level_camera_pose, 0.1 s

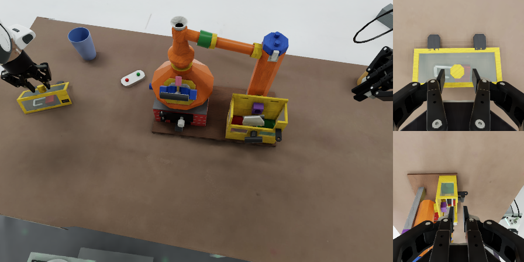R 371 459 335, -41 91 -1, -11 -6 -99, 17. L -529 702 528, 1 100 3, 97 -1 26, 48. Camera 763, 1 89 46, 100 -1 0
R593615334459591499489494401017 L368676382501600503597499526048

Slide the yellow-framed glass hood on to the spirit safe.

L367676383500600502597500526048
